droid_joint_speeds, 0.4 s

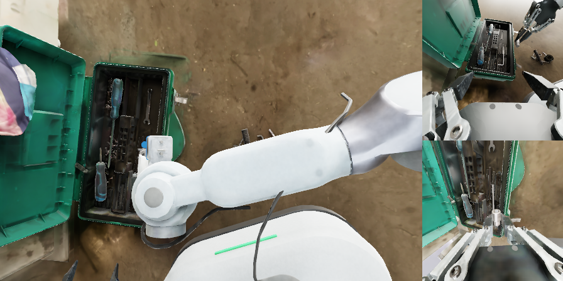R joints -21 72 -56 105 137 15 61, 267 174 224, 6 45 -89, -33 -83 -44, 19. L joints 154 -67 -62 -124 -26 -11 23, 127 332 294, 72 -26 -64, -34 -94 0, 101. Camera 284 -100 849, 4 14 -99, -34 -93 -15

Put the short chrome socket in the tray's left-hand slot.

[-0.25, 0.42, -0.03, -0.36, -0.17, 0.14, -0.41, 0.95, 0.00, 0.00, 0.00, 0.00, 0.00, 0.00, 0.00, 0.00]
